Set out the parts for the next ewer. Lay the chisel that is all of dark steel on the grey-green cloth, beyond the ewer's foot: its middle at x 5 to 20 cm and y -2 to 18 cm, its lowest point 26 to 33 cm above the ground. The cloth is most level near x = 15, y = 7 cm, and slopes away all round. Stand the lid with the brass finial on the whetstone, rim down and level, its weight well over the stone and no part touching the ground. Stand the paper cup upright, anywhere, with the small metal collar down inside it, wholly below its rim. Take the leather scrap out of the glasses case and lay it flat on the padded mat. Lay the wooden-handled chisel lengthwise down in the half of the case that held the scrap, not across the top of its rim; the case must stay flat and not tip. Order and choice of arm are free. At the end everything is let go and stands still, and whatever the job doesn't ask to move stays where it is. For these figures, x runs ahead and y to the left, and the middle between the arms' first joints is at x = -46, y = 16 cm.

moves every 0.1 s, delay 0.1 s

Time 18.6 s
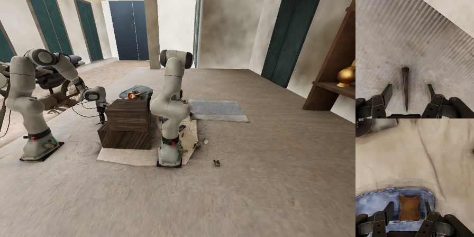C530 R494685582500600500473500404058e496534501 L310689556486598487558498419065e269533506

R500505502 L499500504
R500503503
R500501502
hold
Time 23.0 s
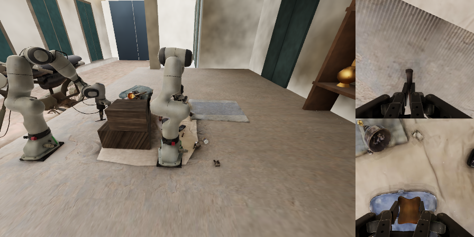C530 R500673584503600500475501403041e495530495 L309680559485598490541497409008e266530501

R524492524499496504490 L505446501504513496492
R526497527499496505490 L506448500503514496492
R531498532499495505490 L508445501503516496492
R525502530499496505490 L507453501502512496492
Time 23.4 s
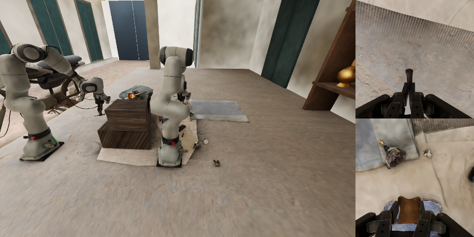C530 R509667587504600500478501402041e497529493 L310668561485599494527499404008e264525491

R528506532499496504490 L507449502503512496492
R529509534499496505490 L508447502503514496492
R534510537499495504490 L509442503503516496492
R527510533500496504490 L508450502503512496492
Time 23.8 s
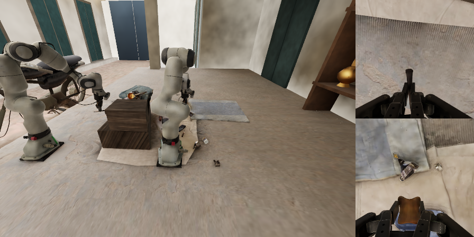C530 R518665593504600500482500402041e500531495 L310658562486599498514500401008e262522484

R530512534500496504490 L510447503503513496492
R532514535499496505490 L511445503503514495492
R537514537499495504490 L513441504502516495492
R530514533499496504490 L512450502502513495492
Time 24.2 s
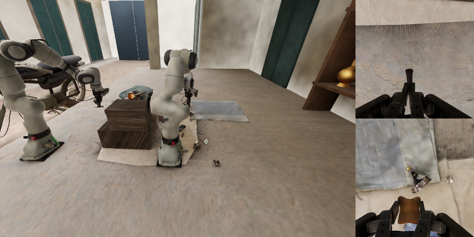C530 R527664599504600500485500401041e504535499 L311647563487599501501501400008e260520476

R531517534500496504490 L513448503502513495492
R532519534500495504490 L513446502502515495492
R537520537500495504490 L514441503502517495492
R530519531499496504490 L513449502502513495492
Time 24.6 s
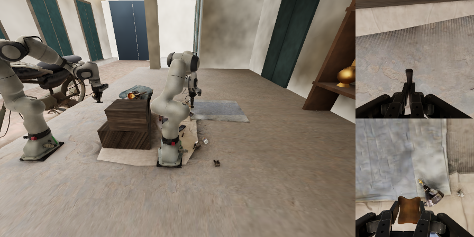C530 R537665605504600499488500401041e508539504 L312636565488599504487502401008e258519470

R530527531499495504490 L514447501503513495492
R529534532500494504490 L516446500502515494492
R531539533500494504490 L518443500502517494492
R524534527500495504490 L523439502502520494492
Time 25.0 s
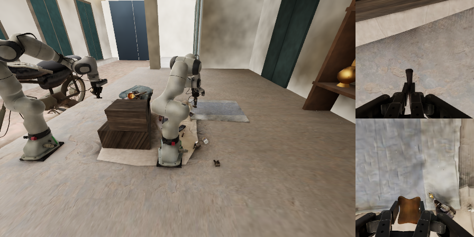C530 R546669611503600499492499400041e512546509 L313626567490599507474504404008e257519466

R516528521500497504490 L526437503503522494492
R507520516500498503490 L526445501502519494492
R502513513500498503490 L530447502502521493492
R500510511500498503490 L534448503502523493492
